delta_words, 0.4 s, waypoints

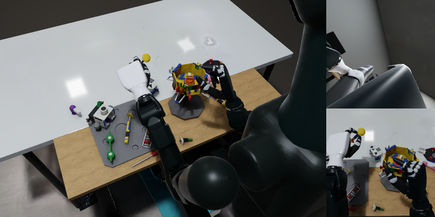R 115 565 601, -82 -58 -6, 48 -73 50, 26, tips -31 58 214, -22 100 207, -28 67 143, -46 80 131, -69 89 130. L -76 643 733, 12 24 96, -71 -66 25, 11, tips 9 78 217, 3 111 213, 16 73 153, 34 84 140, 58 94 142. Camera 901, 0 78 63, 100 0 0

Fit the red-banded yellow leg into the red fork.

R left 15 up 11 near 2 tipaway 0 close 1t500500500i500499500 L right 100 up 94 near 92 tipaway 16 cw 17 tipright 15 close 11
